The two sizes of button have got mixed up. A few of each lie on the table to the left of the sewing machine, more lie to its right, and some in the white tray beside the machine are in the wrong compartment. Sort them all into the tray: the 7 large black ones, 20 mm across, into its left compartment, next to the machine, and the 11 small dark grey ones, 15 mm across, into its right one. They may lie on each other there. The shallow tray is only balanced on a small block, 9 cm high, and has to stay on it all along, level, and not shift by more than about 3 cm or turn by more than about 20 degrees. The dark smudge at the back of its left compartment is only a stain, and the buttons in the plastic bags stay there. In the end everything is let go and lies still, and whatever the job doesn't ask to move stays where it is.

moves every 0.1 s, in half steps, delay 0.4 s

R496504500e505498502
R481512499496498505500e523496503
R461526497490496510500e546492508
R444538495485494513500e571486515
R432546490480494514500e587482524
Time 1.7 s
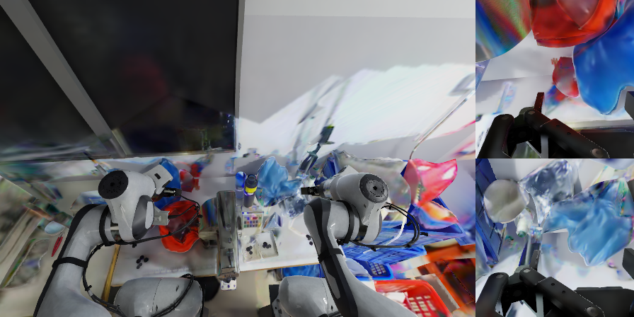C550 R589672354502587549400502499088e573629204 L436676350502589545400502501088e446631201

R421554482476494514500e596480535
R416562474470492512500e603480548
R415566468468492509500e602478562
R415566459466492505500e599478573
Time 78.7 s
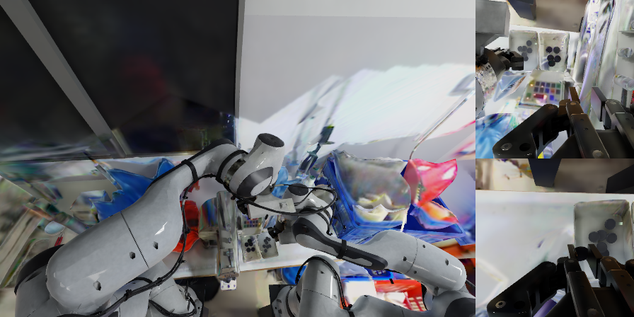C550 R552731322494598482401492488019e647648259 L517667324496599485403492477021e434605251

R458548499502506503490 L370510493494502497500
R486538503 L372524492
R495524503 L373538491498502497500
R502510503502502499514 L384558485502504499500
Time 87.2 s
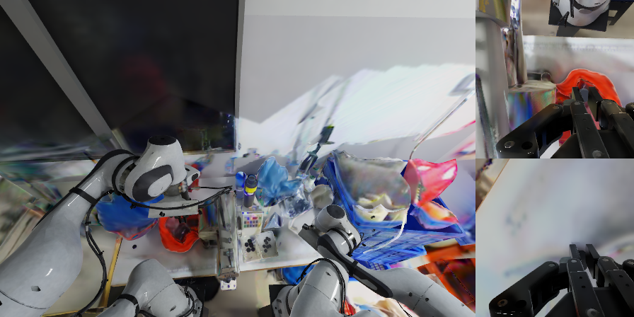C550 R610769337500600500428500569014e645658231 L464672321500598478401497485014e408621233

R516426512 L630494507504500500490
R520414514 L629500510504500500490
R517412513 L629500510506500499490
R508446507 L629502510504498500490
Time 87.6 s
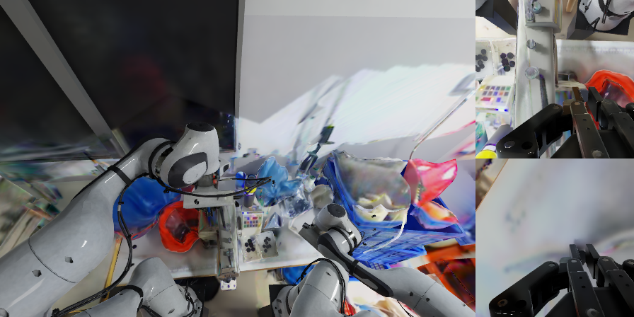C550 R611764338500600501428500569014e644656230 L490665323500598479401497486014e417612244

R503480501 L629506510504498500490
L624530508504500500490
L618548509507500501490
L589584507507500501490
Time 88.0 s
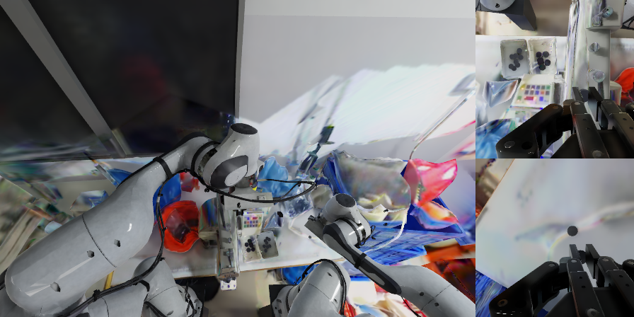C550 R614749341500600500428500569014e641653228 L517665325500599483401498485014e430606254

L567604506507500501490
L531626506506498499490
L512630505508498498490
L497632502508500498490
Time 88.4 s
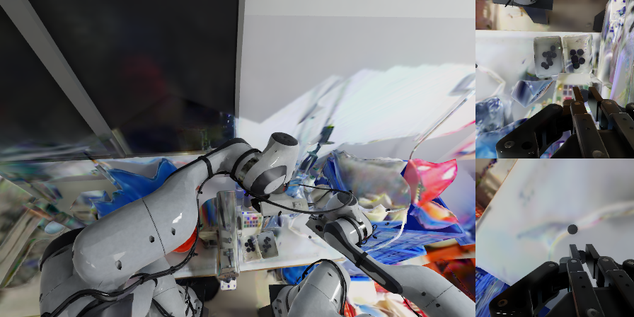C550 R614749341500600500428500569014e641653228 L541675326500599488401498486014e443603261

L496632500509500500490
L497634502507500501490
L499634503506500499490
L497620504506500499490
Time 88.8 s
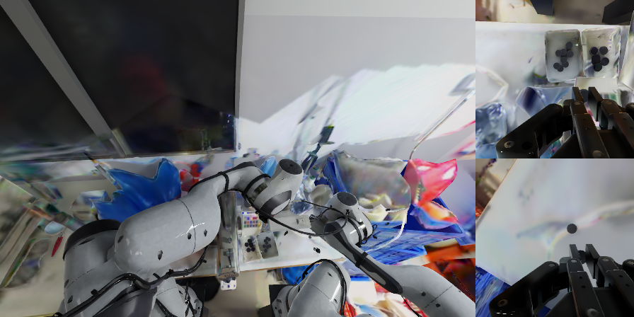C550 R614749341500600500428500569014e641653227 L544701326500600493401499485014e450602265

L497606502
L498578501504500500490
L499564503
L498538501
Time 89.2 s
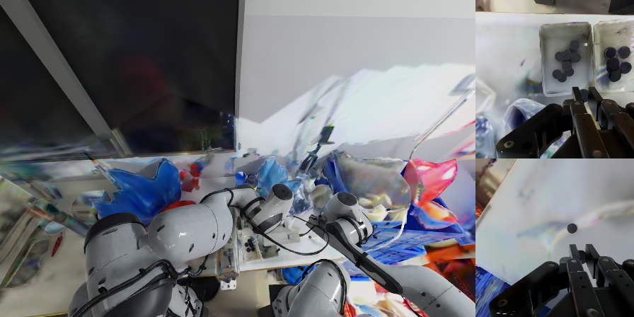C550 R614749341500600500428500569014e641654227 L544728326500600497401500486014e458603269

L497522502
L499506503502498499514
L498504501500498500508
L497504502501500502508
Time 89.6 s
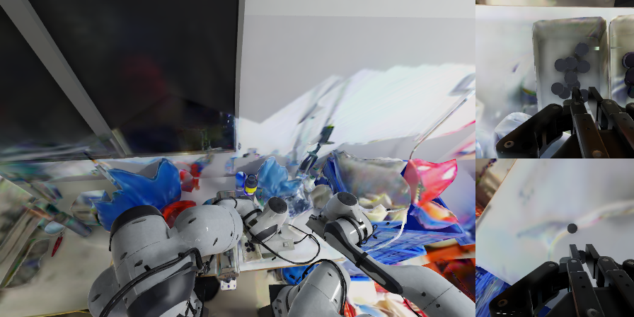C550 R614749341500600500428500569014e641654227 L543741326500600499401500486014e465604273

L498504501
L498492501
L498480501
L498448501
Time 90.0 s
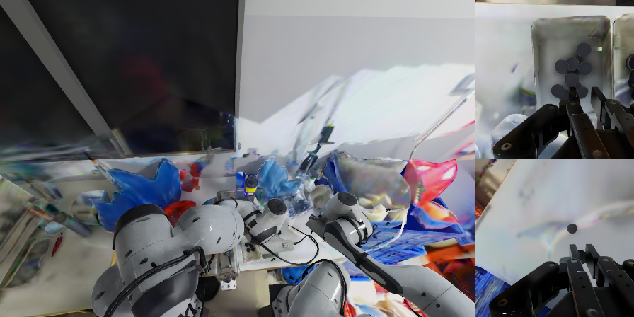C550 R614749341500600500428500569014e641654227 L543741326500600500401500485021e465604273

L496426500
L496420500
L496428500
L497464502
